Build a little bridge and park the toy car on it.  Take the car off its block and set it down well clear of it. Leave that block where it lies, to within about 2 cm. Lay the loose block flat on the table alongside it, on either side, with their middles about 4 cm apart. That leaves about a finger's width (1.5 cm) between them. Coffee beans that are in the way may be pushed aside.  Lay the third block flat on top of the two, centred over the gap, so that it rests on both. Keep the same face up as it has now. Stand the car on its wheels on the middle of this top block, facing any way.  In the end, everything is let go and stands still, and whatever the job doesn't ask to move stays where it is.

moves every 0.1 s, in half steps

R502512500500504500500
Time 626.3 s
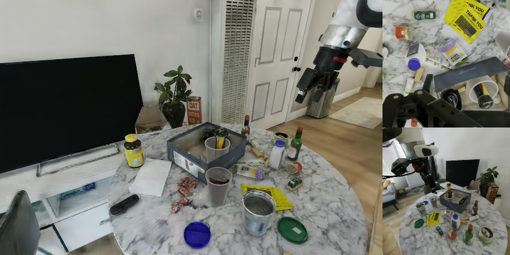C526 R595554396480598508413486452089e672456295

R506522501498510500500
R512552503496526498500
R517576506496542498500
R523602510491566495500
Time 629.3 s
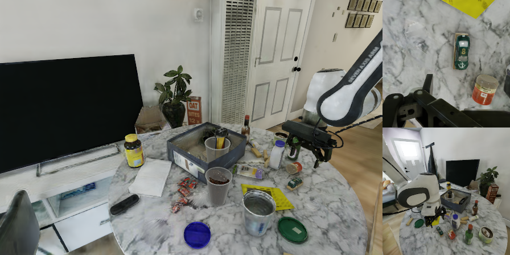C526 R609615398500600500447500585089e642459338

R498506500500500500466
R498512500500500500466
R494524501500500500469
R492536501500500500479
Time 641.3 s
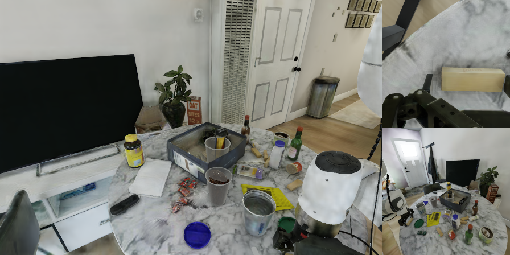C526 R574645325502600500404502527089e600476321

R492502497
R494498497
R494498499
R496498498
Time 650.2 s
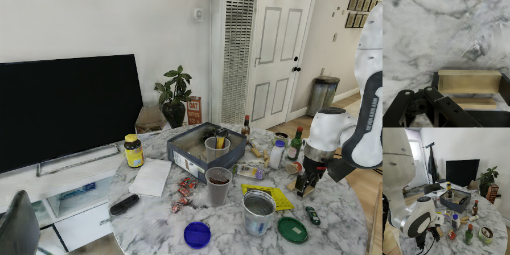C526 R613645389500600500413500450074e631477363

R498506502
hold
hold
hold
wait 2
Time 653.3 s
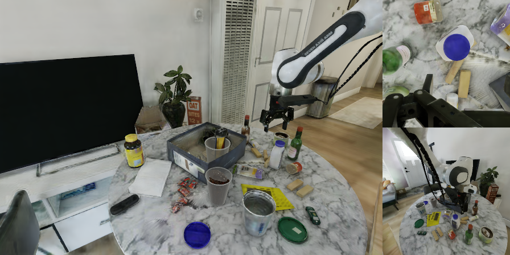C526 R596604443502600492402500480089e647472363

R441554631488516497500
R446540614490512497500e455614589
R452530602490508499500
R462520574492504499500
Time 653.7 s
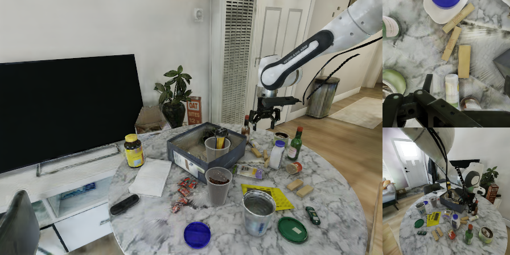C526 R590611459502599489401501486089e642487376

R467512554492502501500
R477504531494500501500
R486498516
R490494505
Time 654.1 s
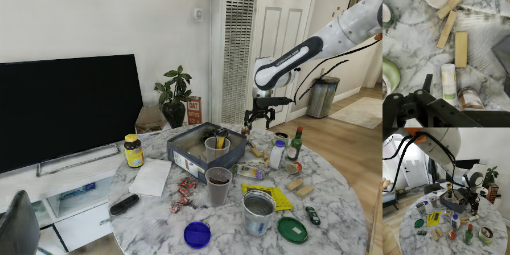C526 R587613465502599488401500488089e640493380

R494492499
R496490496
R495492494
R496496496
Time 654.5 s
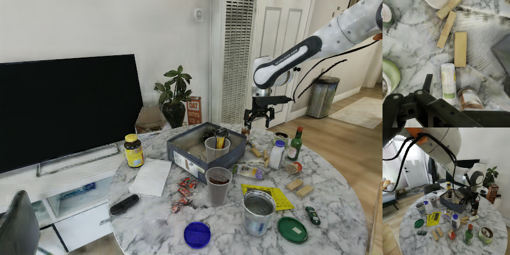C526 R586612465503599487401501487089e639494380

R498498496
hold
hold
hold
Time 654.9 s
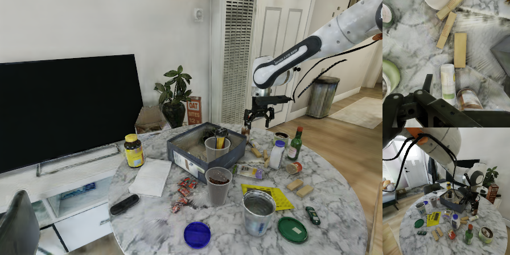C526 R586612465503599486401501487089e639494380

hold
hold
hold
hold
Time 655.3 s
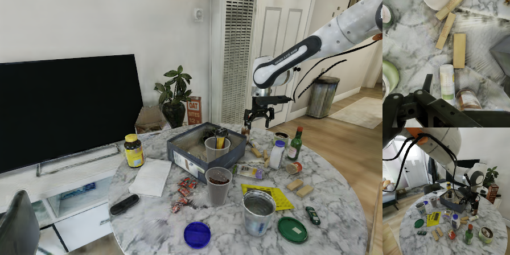C526 R586612464502599486401500487089e639494380

R500506500500502500460
R500512498500500500460
R498526498500500500460
R498538498500500500467
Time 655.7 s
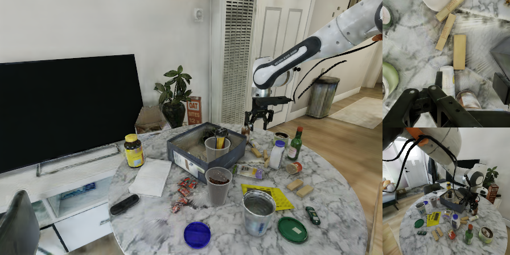C526 R586613464502599485401500487062e639495380

R496554498500500500476
R494566501500500502486
R492580503502498502495
R490590505
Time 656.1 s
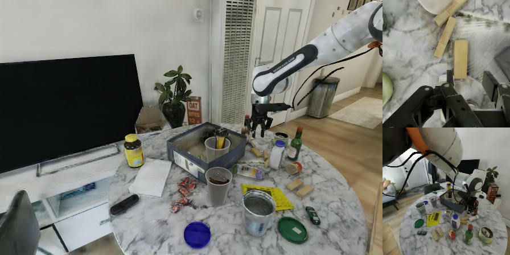C526 R586622462502598483401499487043e639499383

R492590505
R492588505504496500500
R494576505
R497566506506496499500
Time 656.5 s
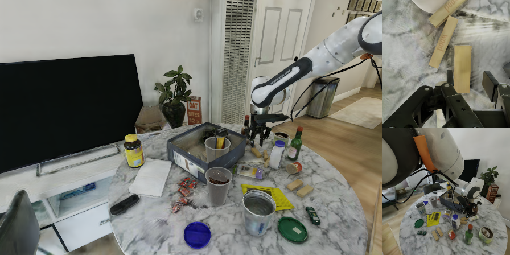C526 R586635460501598481401498486043e637506385

R497554508506498499500
R499546510506498497500
R499534510508498497500
R497528512508498497500
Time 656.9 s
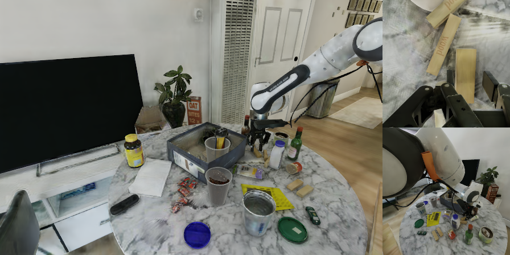C526 R586641459501598481401498486043e637510386

R497518512508498497500
R497510512508498497500
R497506512508498497500
R499504512508498497500
R499504512506498497500
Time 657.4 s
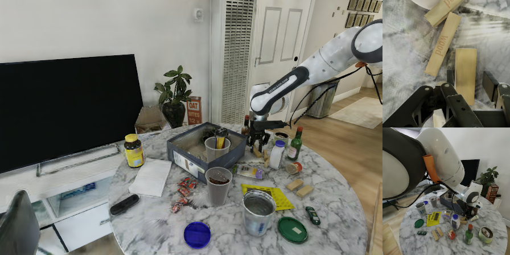C526 R586642460501598481401499486043e636511387

R499506512506498497500
R499506508
R499504506
hold
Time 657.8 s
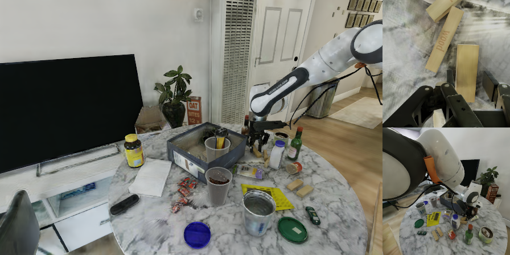C526 R586643461502599483401499484043e636511387

hold
hold
hold
hold
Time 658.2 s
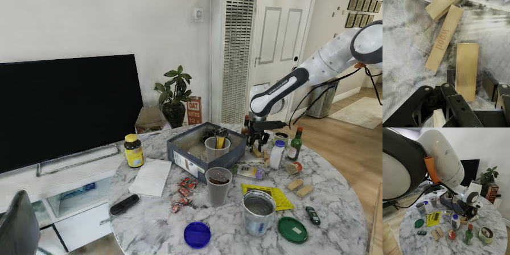C526 R586643461502599484401500485043e636511387

hold
R500500498500500500460
R500500498500500500460
R500500498500500500461
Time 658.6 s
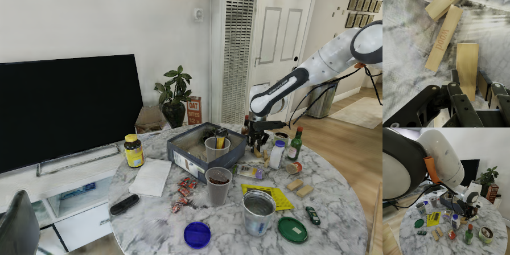C526 R586643461502599484401500485027e636511387

R500500498500500500470
R500500498500500500476
R500500498500500500476
R500500498500500500476
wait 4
R500488500
R500476502
R501444508
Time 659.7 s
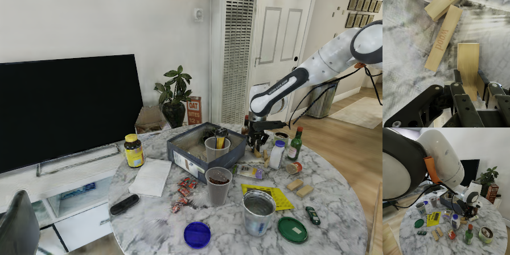C526 R585643461502599484401500485025e636510386

R499414512
R499368514
R501336512
R505314493494496501490
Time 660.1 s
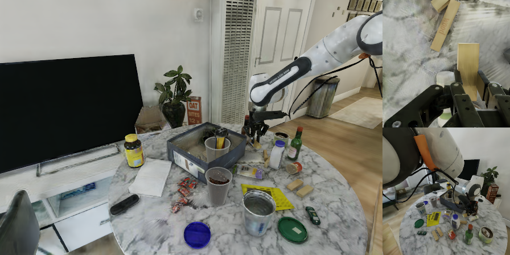C526 R585628466504599487401502485025e637504384

R509306475492494503490
R521326435492488505490
R532350402492484505490
R548390360490480503490e539352395
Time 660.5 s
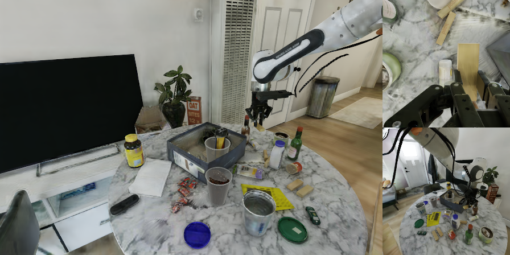C526 R586604463503599488402501481025e640489376

R557418333490478501490e536354380
R563444314492476501490
R566462308496476502490
R571478299498474504490
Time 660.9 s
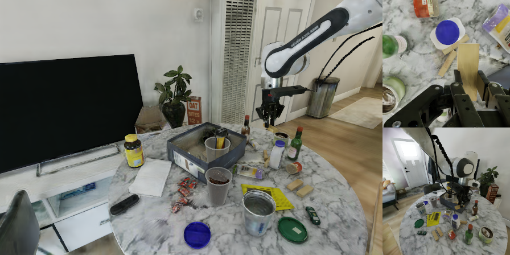C526 R592597442505599485404501471025e643473363

R575486295498474504490
R577506299500474502490
R578524305500474502490
R570558326502476502490
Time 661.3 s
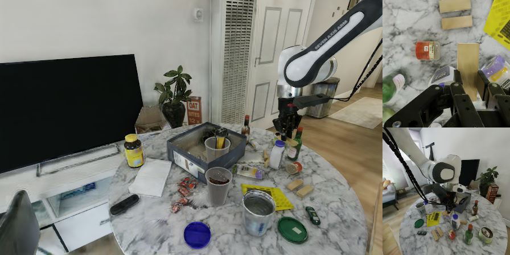C526 R600601416507599485408500460025e645462347

R564586346502478502490
R552606384500480504490
R542616417500482502490
R531608450500486502490
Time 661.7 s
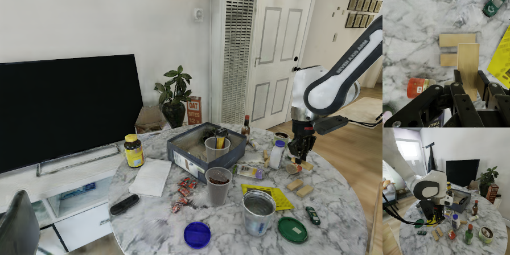C526 R608616398508599486412501452025e645461345

R521602470500492502490
R510580483
R503560490
R497534494
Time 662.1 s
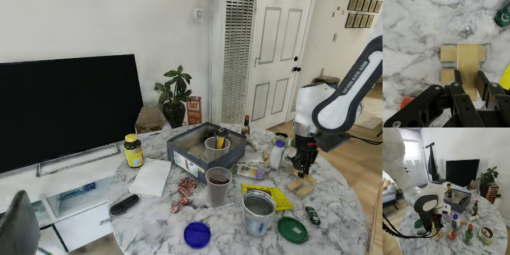C526 R610628395508599486413500450024e645466354

R496514500
R494502505
R495498507
R497498508
